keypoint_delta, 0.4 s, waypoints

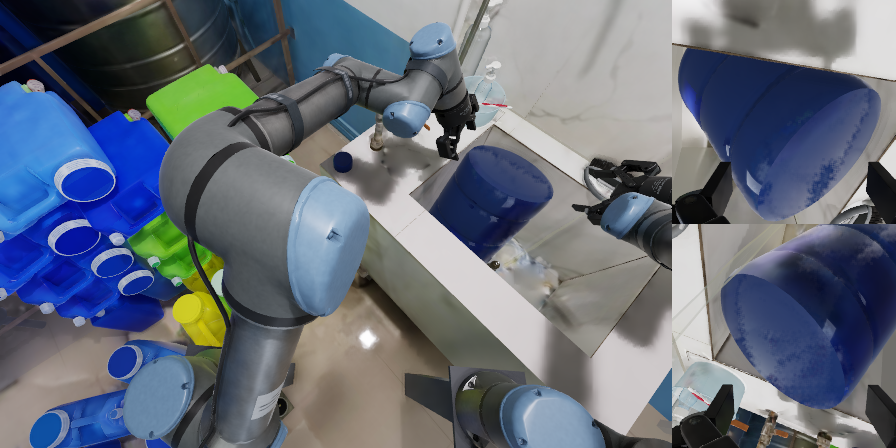R 544 622 359, -35 75 56, -56 30 -77, 88. L 300 631 507, 47 88 -4, 53 -25 81, 87. Camera 1156, -4 91 42, 100 4 0

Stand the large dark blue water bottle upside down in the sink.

done
